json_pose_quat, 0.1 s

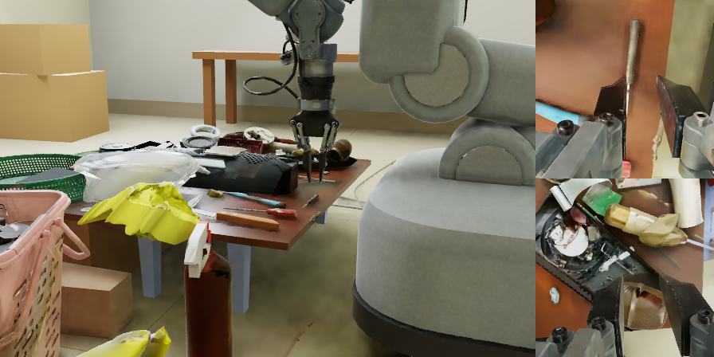R 261 -315 130, 0 -1 -100, -1 -100 1, 25. L 154 21 50, -1 0 -100, -100 -5 1, 19. Camera -143 1069 318, 34 -91 -24, -94 -35 0
{"right": {"position": [0.261, -0.315, 0.130], "rotation": [0.004, 1.000, -0.005, 0.000], "gripper": 0.025}, "left": {"position": [0.154, 0.021, 0.050], "rotation": [0.006, 0.725, -0.689, -0.003], "gripper": 0.019}}

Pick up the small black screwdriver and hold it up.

{"right": {"gripper": 0.026}, "left": {"position": [0.159, 0.017, 0.047], "rotation": [0.002, 0.706, -0.708, -0.001]}}
